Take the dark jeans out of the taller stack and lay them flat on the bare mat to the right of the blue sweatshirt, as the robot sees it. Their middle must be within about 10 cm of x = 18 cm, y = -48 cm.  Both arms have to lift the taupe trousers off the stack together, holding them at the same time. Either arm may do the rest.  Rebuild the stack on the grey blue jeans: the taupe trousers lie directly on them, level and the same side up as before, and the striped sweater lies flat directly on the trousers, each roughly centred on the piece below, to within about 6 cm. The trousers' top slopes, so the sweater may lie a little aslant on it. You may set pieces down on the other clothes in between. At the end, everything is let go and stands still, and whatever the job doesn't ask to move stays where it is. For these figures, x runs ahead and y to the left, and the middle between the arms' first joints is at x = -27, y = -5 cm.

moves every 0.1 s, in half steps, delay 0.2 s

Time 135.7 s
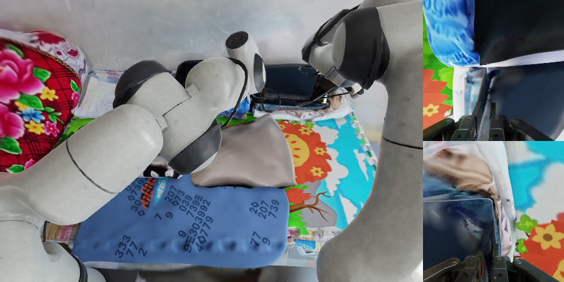C548 R601669456486594532489530405013e575547339 L555669465539584539491462592011e482583338

R502522504 L506510501
R502522504 L510494505
R502522504 L507484507
R502522502 L503484508
R502522502 L497490506
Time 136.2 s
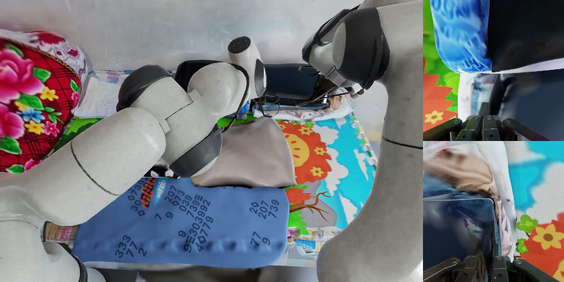C548 R601669456486594532489530405013e575547339 L555674464537585537491464593000e483585338

R502522502 L496498504
R502522502 L496502502
R502522502 L498504500
R502522502 L498504500
R502522502
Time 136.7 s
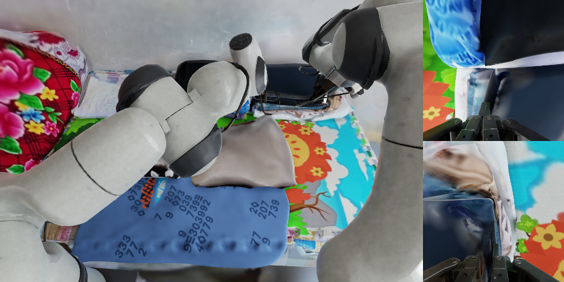C548 R601669456486594532489530405013e575547340 L556672465536585538491463592000e483585338

R502522502
R502522502
R502522502
R502522502
R502522502
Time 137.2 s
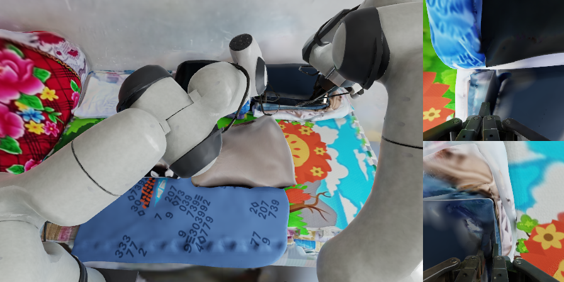C548 R601669456486594532489530405013e575547340 L555672465536585538491463592000e483585338

R502522502
R502522502
R502522502
R502522502
R502522502
R502522502
R502522502
R502522502
R502522502
R502522502
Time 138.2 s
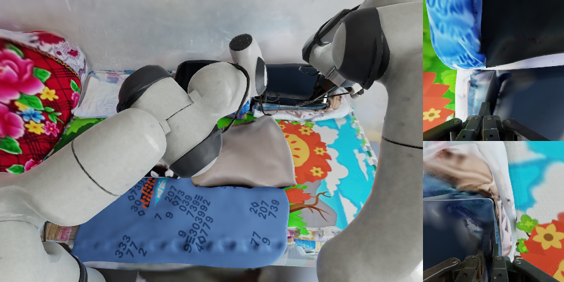C548 R601669456486594532489530405013e575547340 L555672465536585538491463592000e483585338

R502522502
R502522502
R502522502
R502522502 L500494498
R502522502 L500490496502500502500
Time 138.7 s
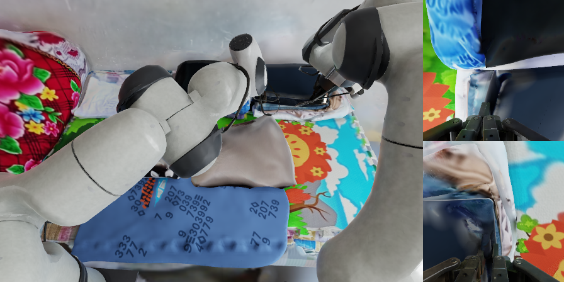C548 R601669456486594532489530405013e575547340 L555672465536585538491463592000e483585338

R502522502 L501478492506502505514
R502522502 L500466486507502507505
R502522502 L502462484511504513514
R502522500 L500458484514504518500
R502522500 L501466490518506522525
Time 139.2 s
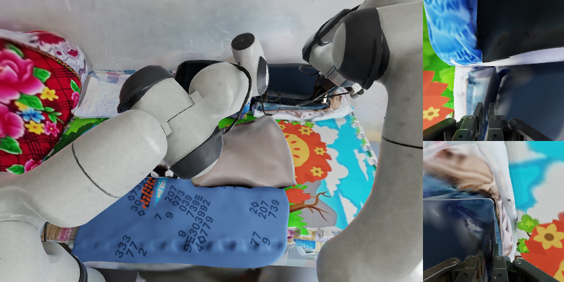C548 R601669457486594532489530405013e575547340 L556670465535585540493460591009e484585337

R502522500 L504474498521508526517
R502522500 L504488504523508529528
R502522500 L505502513523508529516
R502522500 L504518515518506520514
R502522500 L504528517513504513500
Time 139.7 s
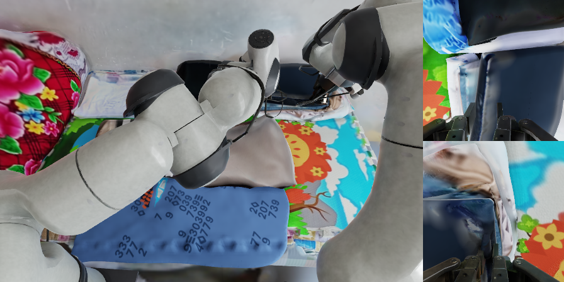C548 R601669457486594532489530405013e575547340 L559664464525584549504449586037e487585333

R502522500 L500534516507502507500
R502522500 L496534516506502505500
R502522500 L496526516
R502522500 L496520516
R502522500 L496516516
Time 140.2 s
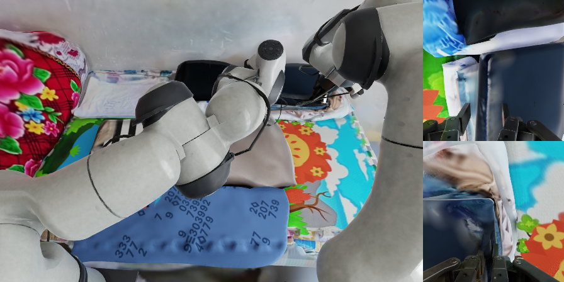C548 R601669457486594532489530405013e575547340 L560669465520582553510444582046e489591332

R502522500 L498516514
R502522500 L498514514
R502522500 L499514512
R502522500 L499514512
R502522500 L499510512500500498460
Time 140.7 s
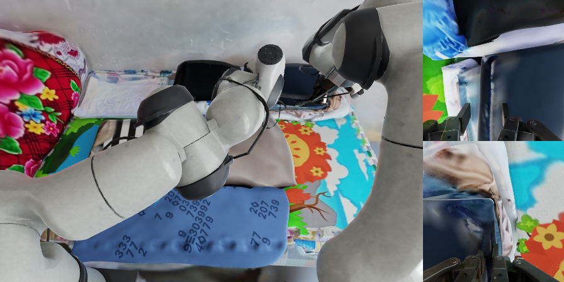C548 R601669457486594532488530405013e575547340 L559672466519582554511444582046e489593332

R502522500 L499506510500500498460
R502522500 L497506510500500498460
R502522500 L496516502496500500471
R500522500 L496524496496500502484
R498520498 L494524495496500502490
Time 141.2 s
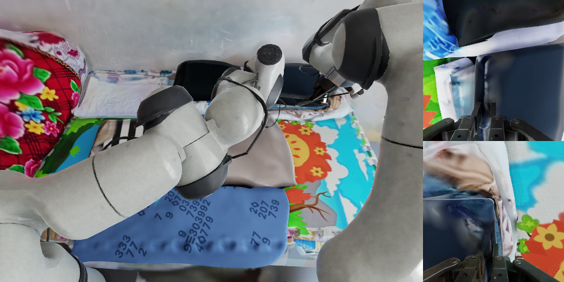C548 R601669457486594532488530405013e575548340 L560670468520581556510442581013e488594333

R498518498 L494522495496498502490
R498518498 L494522495496498502490
R498516498 L494520495
R498516498 L494518495
R498512498 L494516495
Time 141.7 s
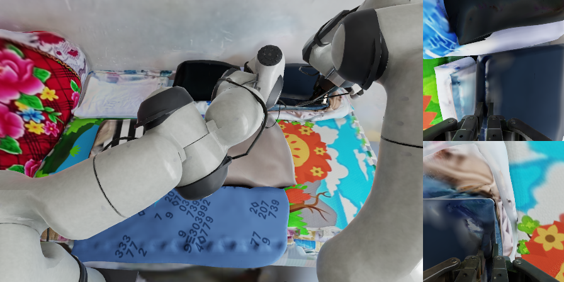C548 R601670457486594532488530405013e575548340 L560671468520581556511442581010e488595333

R498512498 L494514495
R498512498 L494514495
R498512498 L494512495
R500512498 L494512495
R500510498 L494512495
R500510498 L494512495
R500510498 L494512495
R500510498 L494512495
R500510498 L494512495
R500510498 L494512495
R500510498 L494512495
R500510498 L494512495
R500510498 L494512495
R500510498 L494512495
R500508498 L494510495
R500506498 L494508495
R500500498 L494502495
R500494498 L494496495
R500484498 L494486495494498499490
R500474498500498500490 L494476495
R498460496 L494460495494498497490
R498446496502500500490 L494446495
R498428496 L495428493496498496490
R499410494504500500490 L495412493497498494490
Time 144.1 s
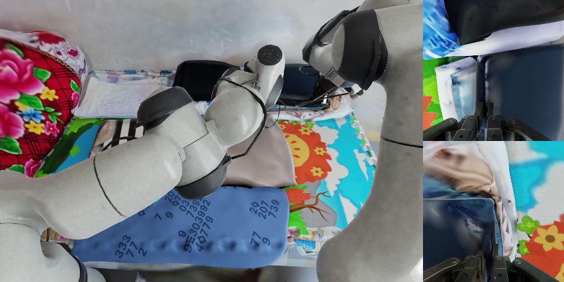C548 R601670457485594531488530405013e576548340 L560671468520581555511442581010e488595334

R497392492506500499490 L495398493499498494490
R495378489506500499490 L493392491499500494490
R492372483 L491388487499500494490
R490372477504502500490 L490386481499500494490
R491372471504502500490 L490384477501502494490
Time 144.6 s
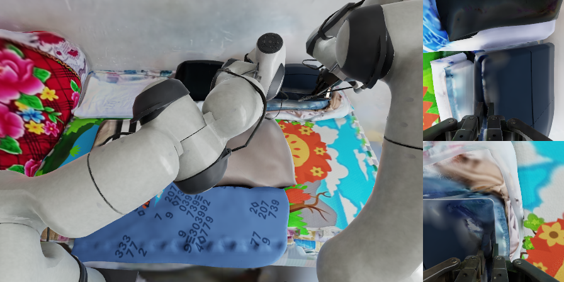C548 R602662459485593534489533406013e576545338 L561662469522581554508443582010e487590334

R492374467506502499490 L491384473
R494376463 L493382469500502496491
R494378461 L494382467499502494491
R494378459504504498490 L496382465499502494491e488406459
R496378459 L496380465499502494491
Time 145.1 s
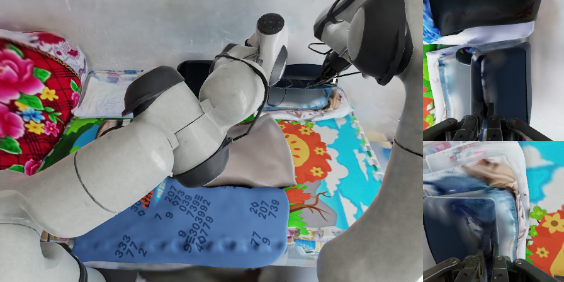C548 R603647459485592537489536407014e576539331 L561647468524580555505442581010e487582331

R501380458504502500490 L500382462499502492491
R505384456 L504384460497500490491
R513388453504502500490 L511388457497498490491
R517392454 L513392457497498490491
R519400454 L517396458499498490491
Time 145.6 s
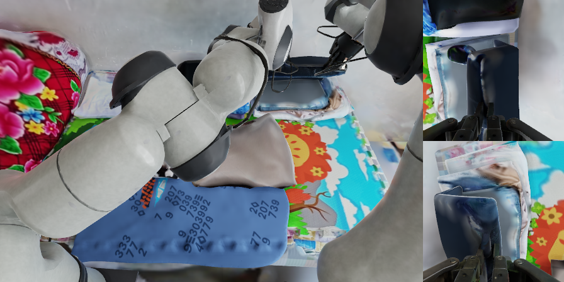C548 R604631456485591539489538408015e576533323 L563632466527579555504442581010e486573328

R521406454504502498490 L519400458499498490491
R521418456502502498486 L518408460499498492491
R521428456502500498491 L518416462499500492491
R521438458500500498491 L516424466499500494491
R520446460500500498491 L515430471499500494491
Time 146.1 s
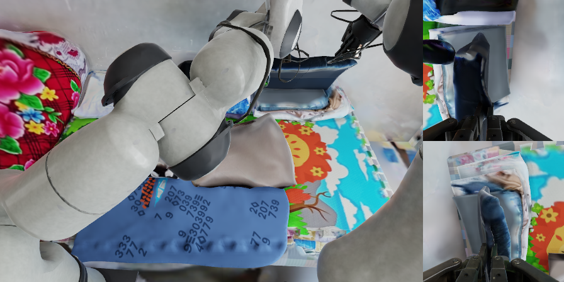C548 R608618453485590541489540409009e577529316 L567621461529578555500442582010e485569325

R516452466 L511436477
R513456469 L508438481
R509460471 L504442484
R505462472 L501444488
R503464474 L499446488
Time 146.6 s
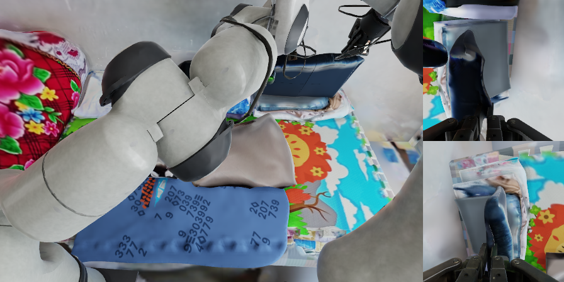C548 R611614451485590541489540409009e578528314 L570618459530578554498443582009e486568324

R503464474 L499448488
R503464474 L497448490
R503464474 L497448490
R501468476 L497452490
R498478478 L495464493
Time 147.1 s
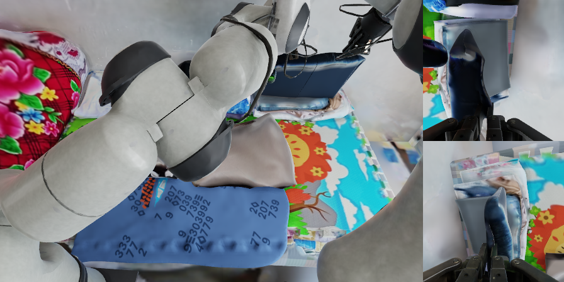C548 R612613451485590541490540409009e578528313 L571616458530578554498443582009e485567324

R496492481 L492482497
R495506487 L492496501
R495514493 L491504505
R496514498 L493506509
R498510502 L495502511
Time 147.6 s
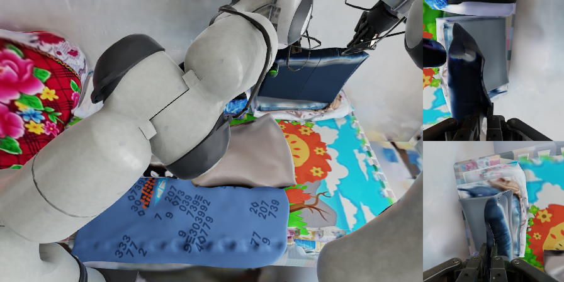C548 R612608448485589542489541409009e578526309 L571610456532578554498444583010e484564322

R500504504 L497498512
R502502504 L499496512
R504502504 L499496510
R504504502 L501496510
R504504502 L501496508
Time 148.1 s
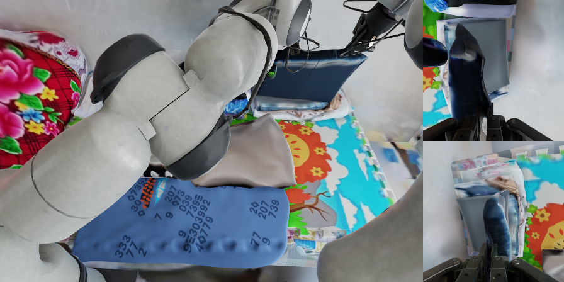C548 R611609447485590542489540409009e578526309 L570611456531578554499444583010e485564322

R504504502 L501496508
R504504502 L501496506
R504504502 L501498506
R504504502 L501498506
R504504502 L501498506
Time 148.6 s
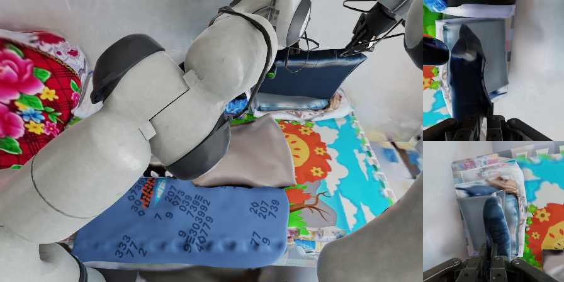C548 R611609448485590542489540409009e578526309 L570611456531578554498443582010e485564322

R504504502 L501498506
R504504502 L501498506
R504504502 L501498506
R504504502 L502498504
R504504502 L502498504
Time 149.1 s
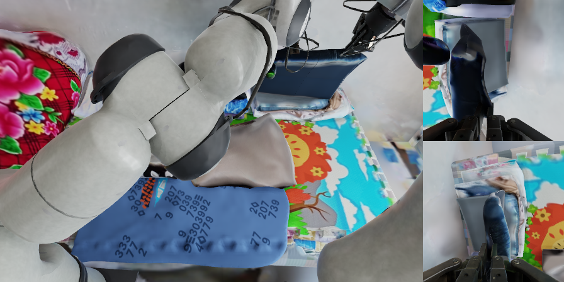C548 R611609448485590542489540409009e578526309 L570611456531578554498443582010e485564322

R504504502 L502498504
R504504502 L502498504
R504504502 L502498504
R506504503 L502498504
R506502503 L502498504
R506502503 L504498504
R506502501 L504500504
R508504499 L506500501
R513504495 L510500497
R521506488 L519502490500500498491
R530508483 L528504483
R543510473 L541506472
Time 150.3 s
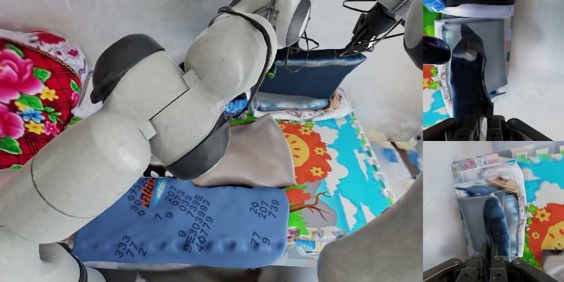C548 R611609448485590542489540409010e578526309 L570611457531578555498443582010e485564322

R552512461 L550508461498498496491
R563514453 L562510450
R571514443502496502491 L566510445
R571512435 L569512441498496498491
R572510433504496504491 L569512441
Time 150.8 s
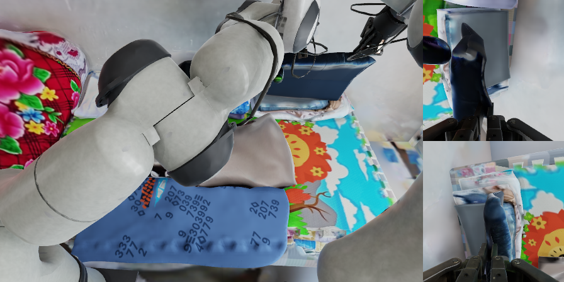C548 R619611444487590541490540409010e579526309 L577612452533577555497443582010e486565320

R566510431506498505491 L565514443
R560510432505498507491 L558514444502496502491
R556514432505498507491 L552518443502494502491
R552516431505498507491 L548520443502494502491
R546522433507498507491 L544526442502494504491
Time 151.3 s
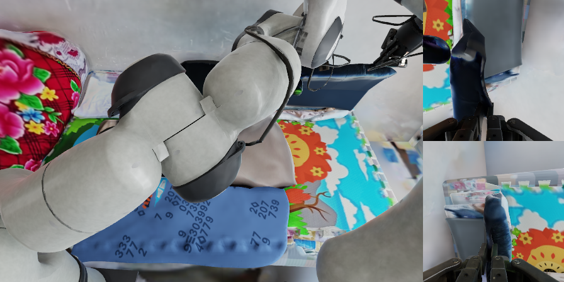C548 R632615434488591539492538408010e582525306 L591616440536577553495444583010e490569316

R542526432507498507491 L539530442504494504491
R533530433507498507491 L530538443504494504491
R527534435508498505491 L524544446502494504491
R515540437508498505491 L514550449502492504491
R504544440508500505491 L503554450500492504491
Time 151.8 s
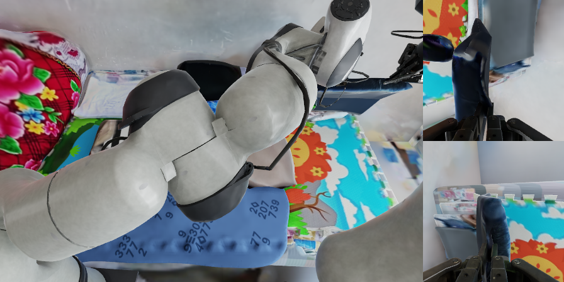C548 R643621422486591538493537408010e584525304 L601621429536576554495444583010e493572311

R494546443508500505491 L493558451500492504491e507490454
R486548442506500505491 L485558450500494504490
R483546438506498505491 L480556445498494502490
R481544434506498505490 L476552439494496499490
R480540429506500505490 L475542431492496499490
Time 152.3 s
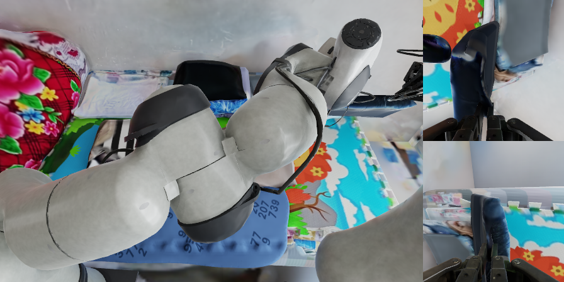C548 R646630413486592537494536407010e585524301 L604631420535577554495444583010e495574305

R476536423506500505490 L472538425490496499490
R475532419506500505490 L470534420488496499490
R473528415506498505490 L469534416486498498490
R473530413504498504491 L469536412484498498490
R473532413 L469538412484498498490
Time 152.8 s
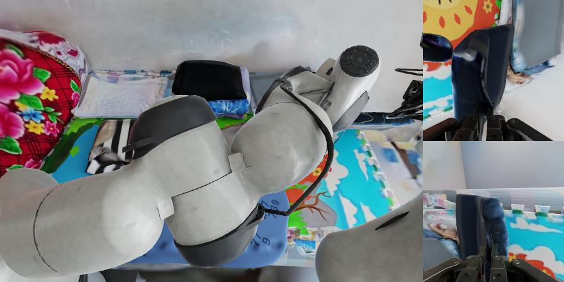C548 R645639403486593535494535406010e585523298 L604639410535577554496444583010e496572297

R473536413502500504490 L469544412484498498490
R475540415 L471548412484498496490
R475546417502498502490 L473554415482498496490
R475550419500498502490 L473558417482500496490
R476554421 L472560421482500498490
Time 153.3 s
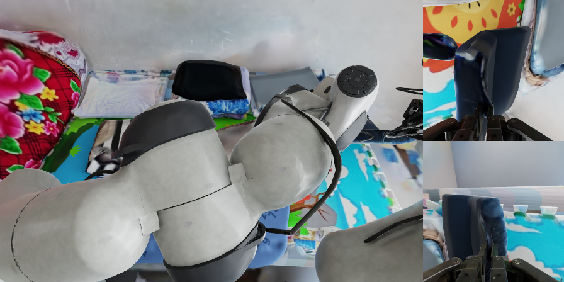C548 R644646390485593534494533406010e585522293 L602647398535579550496448585010e495568290

R476554423502500504490 L474560423484502498490
R476558427502500504490 L474562427484502498490
R475560431501502506490 L474564429484502498490
R477566435501504506490 L475568433484502498490
R480572440499504506491 L475570435484502498490
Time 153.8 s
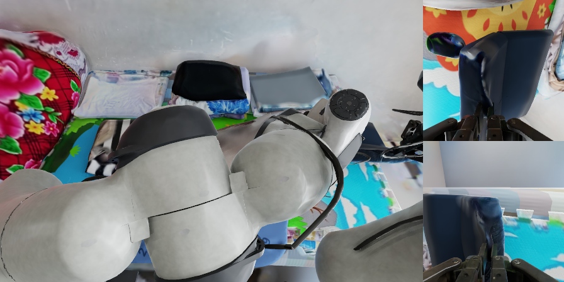C548 R642656379485594531497530405010e586522292 L600658387537581545496453588010e495567287

R484576442498504504491 L479570437486502498490
R486578446496504504491 L480570440486502498490
R486562458496506504491 L481552452486502500490e493486509
R488558462498506504491 L483550456486500500490e495488511
R490554467498508504491 L484546460486500500490
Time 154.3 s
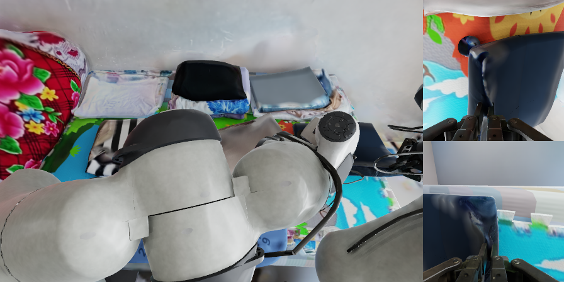C548 R640667371484594530498530405009e586523296 L599669380539582541497456590011e495568286

R489550469498508502491 L486540460488500501490
R491550469498508502491 L486538460490500501490
R491548471498508502491 L486534462490500501490
R491546471498510502491 L486534462490500501490
R493542473496510502491 L488530464490498501490
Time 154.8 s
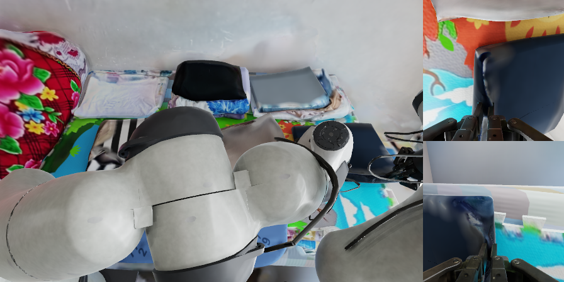C548 R640672369483594529499530404009e587524301 L598675377539583539498459591011e495569288

R493540473496510502491 L490528467490498499490
R495540475496510502491 L490528467492498499490
R495538475498510502491 L492528467492498499490
R497538475498510502491 L492528467492498499490
R497536475496510502491 L492526467492498499490
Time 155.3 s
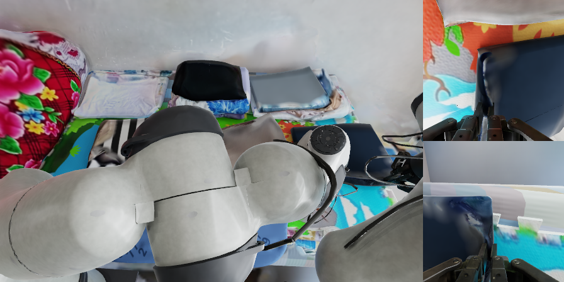C548 R639676367482594529499529404009e587525304 L597678376539584538499459591011e495569289

R497536475496510502491 L491524469492498501490
R497534475496510502491 L491524469490498501490
R497534475496510502491 L493524469490498501490
R497534475494510501491 L493524469490498501490
R497534475494510501491 L493524469490498501490
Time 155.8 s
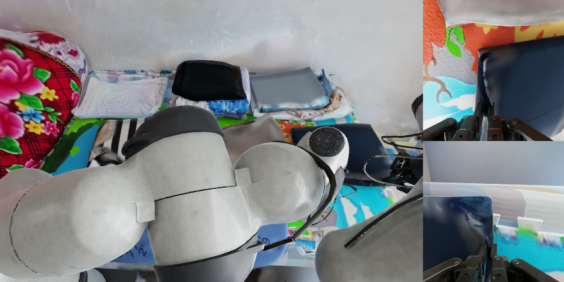C548 R639676367482594530500530405009e587525305 L597679376540583538498459591011e495569290

R497534475494510501491 L493522469492498501490
R497532475496510502491 L493522471492500501490
R499532476496510502491 L493520473494500501490
R498530478496512502491 L494514477
R500524480496510502491 L496506485
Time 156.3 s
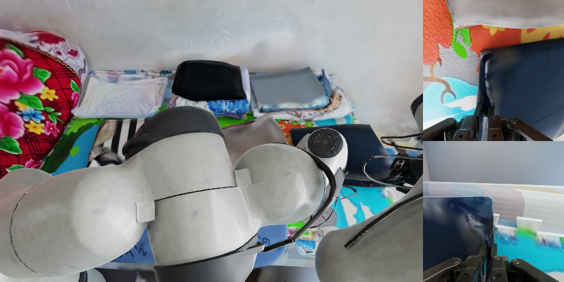C548 R639677367482594529500530404010e587526305 L597680374540584537497461592011e495569289

R502520480496508500491 L497504488
R502518480496508500491 L497504488
R502518480496508500491 L497504488
R502518480496508500491 L497504490
R502516480496506500491 L497504490
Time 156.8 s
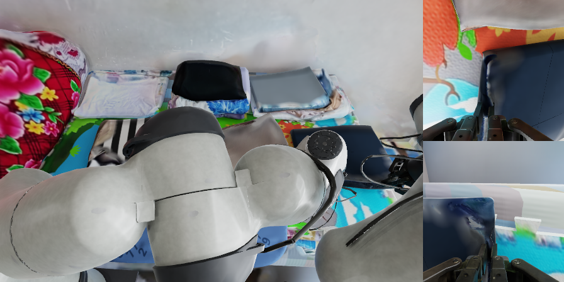C548 R638678367482594529498529404010e588526306 L597681373540584536497462592012e496569289

R502516480496506502491 L497504490
R502516480496506502491 L497504490
R502514480496506502491 L497504490
R502514480496506500491 L497504492
R502514482496506500491 L497504492
R502514482496506500491 L497504492
R502514482496506500491 L497504492
R502514482498506500491 L497504492
R502512482498506500491 L497504494
R502512482498506500491 L497504494
R502512482498506500491 L497504494
R502512482498506500491 L497504494
R502512484498506500491 L496504496
R502512484498506500491 L496504496
R502512484498506500491 L496504496
R502510484498506500491 L496504496
R502510484498506500491 L496504496
R502510484498506500491 L496504496
R502510484498506500491 L496504498
R502510484498506500491 L496504498
R502510484498506500491 L496504498
R502510484498506500491 L496504498
R502510484498506500491 L496504498
R502510484498506500521 L496504498498500502518
R502510484498506500521 L496502498498500502518
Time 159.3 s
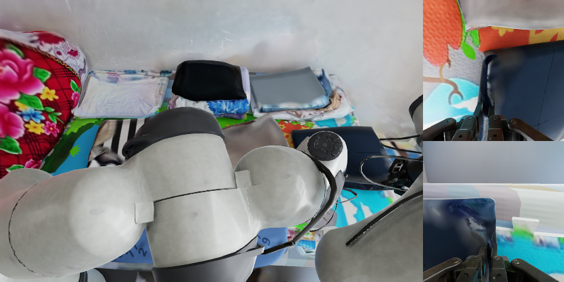C548 R638679366483594529498529404010e588526307 L597681372540584536497462592012e495569289

R502510484498506500521 L496504498498500502518
R505504492498506500510 L496502502502502502511
R506498505 L495496511
R506496505 L495496513
R506496505 L496496514
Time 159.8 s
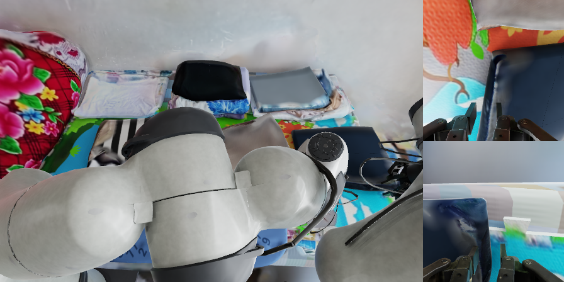C548 R638681364482594528496527404031e588527308 L597682370540585534496464593030e495569289

R506496505 L496496514
R506496505 L496496514
R506496505 L497496512
R506496505 L497496510
R506490505 L501490506
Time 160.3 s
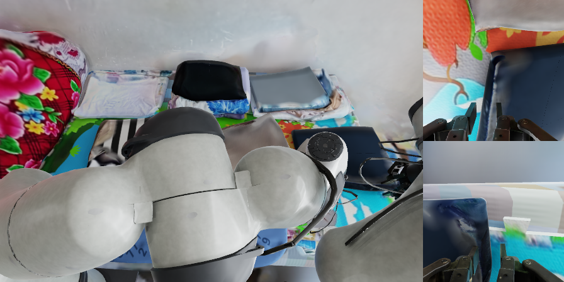C548 R638681364482594528496527404031e588527308 L596682371540585534497464593030e495569289

R506482505 L504482504
R504466504 L502466502
R502452504 L502450498
R487432505 L487434493502500500500
R473414509502498498500 L471422487502498500500
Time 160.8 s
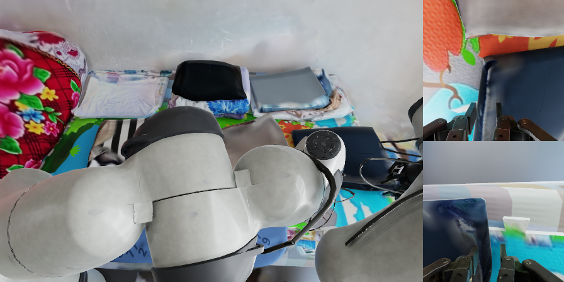C548 R638681363482595527494526404031e588526306 L595681373539585536497462593030e495568288

R446402512504498498508 L443418484502496498508
R422394518508498499508 L422416481504494498508
R405404524510498501512 L408428480504492498513
R397414525510496501505 L401440481506494499506
R399428523508496501505 L404450479506494499506
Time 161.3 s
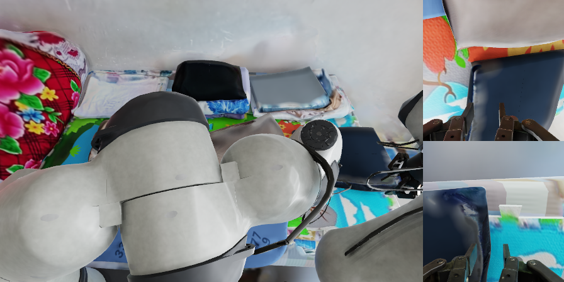C548 R634673362484597520495519402038e586523295 L587670375538584540495459591037e490560285

R405440522506496499500 L405458482506496497500
R411448519504496498500 L407462484506496497500
R414452517502496498500 L409462484504496496500
R440456516 L439466485
R440456514504498496505 L441466484503498494505
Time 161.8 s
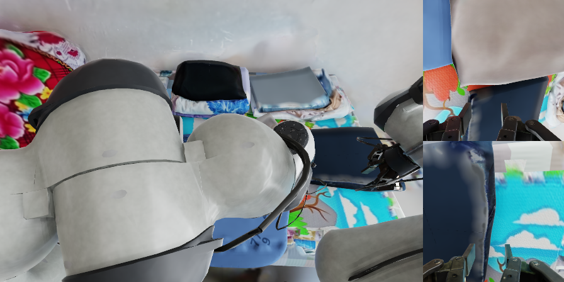C548 R616667363483597519496518402043e582520280 L567666374534582546491454589043e482548281

R438458513504498496505 L439464487503498494505
R426458512502498498500 L429466488503496494505
R440460512 L449470486501498494500
R438460513504496498500e474502445 L447470484501498494500
R432462513502496498500e473502449 L443470484501498492500
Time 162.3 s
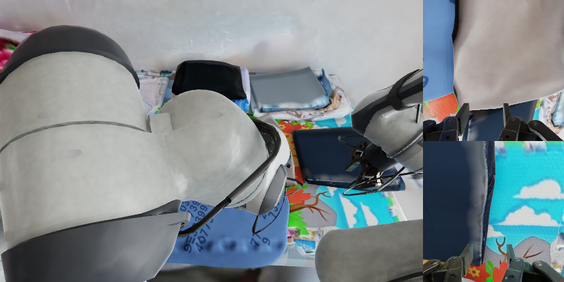C548 R604666364484597515497515401048e579520276 L551664374531581549489452587048e475541283

R422464514 L431472486501496492500
R436464513 L451472489499498492500
R434466513502500500500 L447474492497498492500
R428468514 L446474494497498492500
R416470515502498500500 L434476497497500494500
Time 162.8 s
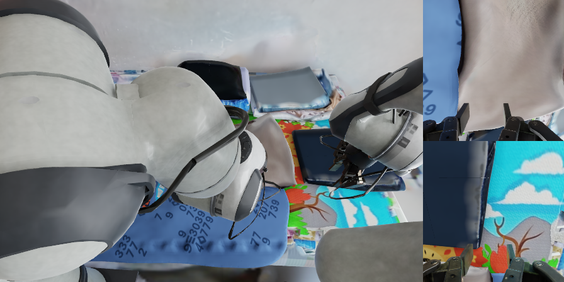C548 R593666364485598512500512401048e576520275 L537665373529581550487451586048e469536287

R428470516 L456474497497500494500
R426474516 L454476497495500491500
R422478518504500502500 L454482497493502491500
R414482517 L442488498491500491500
R430480519 L458484501493498491500
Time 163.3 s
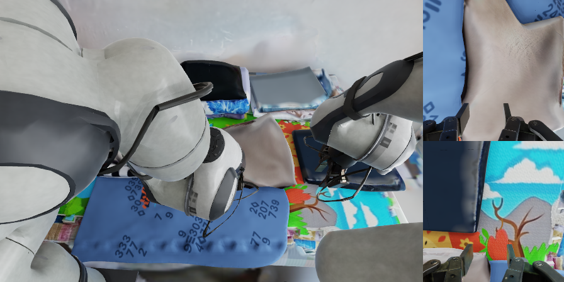C548 R582667364486599509501509400048e574520275 L522667372527583548487453588048e461531293

R430486519504500502500 L458484501491498489500
R434492519502500502500 L466486498491498489500
R434496519 L466490498489498489500
R444496520 L475486503493498489500
R447498520 L483484506493498489500
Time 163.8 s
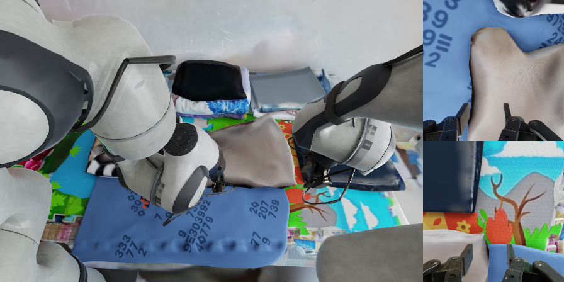C548 R571668364486599508501508400048e572520276 L509671371526587542489459591048e453528300

R453498521502500500500 L493482505495498489500
R457496522 L497482506495496489500
R459494522 L501480508497496490500
R461492524 L505478509497496490500
R465488524 L511476509499496490500
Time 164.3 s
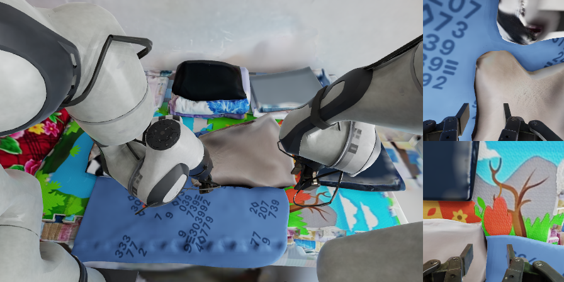C548 R565670363487599507501507400048e572520279 L501674370525589537489464593048e448527305

R465488524502500502500 L511476511499496490500
R465488524 L511476511499498490500
R463488526 L509478511497498490500
R465486528 L511476513499496490500
R469486529 L514472516501496490500
